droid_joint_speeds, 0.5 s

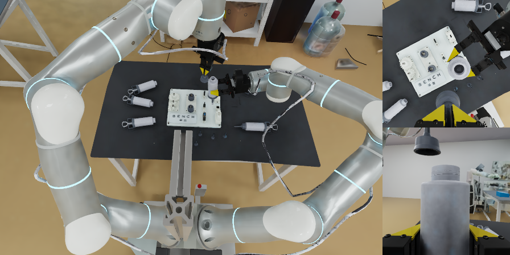R joints -2 -37 15 94 37 32 -105, 572 -75 244, -16 98 -9, 99 16 0, 43. L joints -43 -51 12 63 26 -5 -9, 540 -31 384, 0 0 -100, -49 -87 0, 6. Camera -95 20 1034, 49 0 -87, 4 -100 3

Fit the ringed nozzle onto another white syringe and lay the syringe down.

[-0.05, -0.07, 0.05, -0.03, 0.09, -0.01, -0.08, 0.66, 0.00, -0.05, 0.00, -0.07, 0.00, -0.02, 0.00, 1.00]
